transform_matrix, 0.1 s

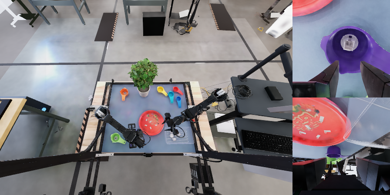R -155 -136 135, -26 72 -65, -94 -34 0, 52. L -216 135 83, 12 4 -99, -99 -11 -12, 26. Camera -301 19 1035, 43 0 -90, 0 -100 0
right matrix: 0.223 -0.940 -0.259 -0.155 -0.608 -0.342 0.717 -0.136 -0.762 -0.003 -0.647 0.135; gripper: 0.052
left matrix: 0.114 -0.986 0.121 -0.216 -0.993 -0.110 0.037 0.135 -0.023 -0.125 -0.992 0.083; gripper: 0.026

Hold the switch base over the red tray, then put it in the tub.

right matrix: 0.160 -0.949 -0.270 -0.153 -0.600 -0.311 0.737 -0.129 -0.784 0.044 -0.619 0.135
